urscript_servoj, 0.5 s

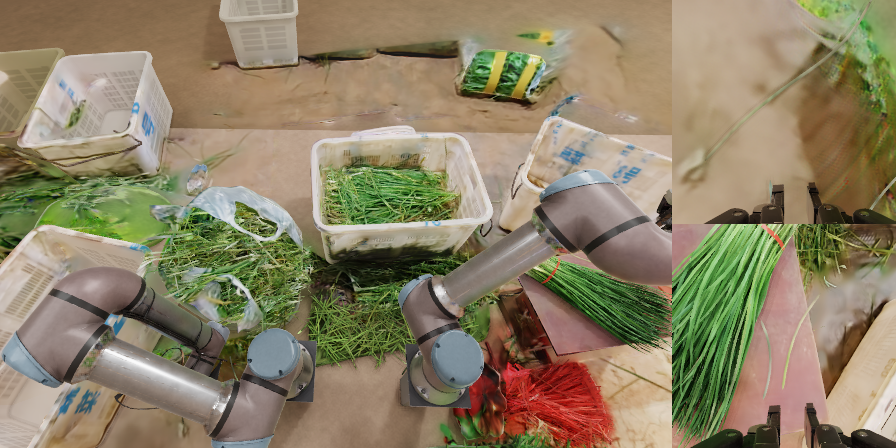R joints 21 -48 58 -99 -90 21, 400 -879 550, 0 0 -100, 100 0 0, 20. L joints 163 -28 138 -201 -90 188, -26 573 128, 0 0 -100, 91 -41 0, 19. Camera -174 49 1438, 54 3 -84, 3 -100 -1
servoj([0.3657, -0.8437, 1.0045, -1.7253, -1.5657, 0.3750]) # right
rq_move(197) # right
servoj([2.8373, -0.4906, 2.4139, -3.5015, -1.5744, 3.2770]) # left
rq_move(198) # left

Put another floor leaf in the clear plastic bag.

rq_move(198) # right
servoj([2.9596, -0.0749, 2.3745, -3.8789, -1.5751, 3.3997]) # left
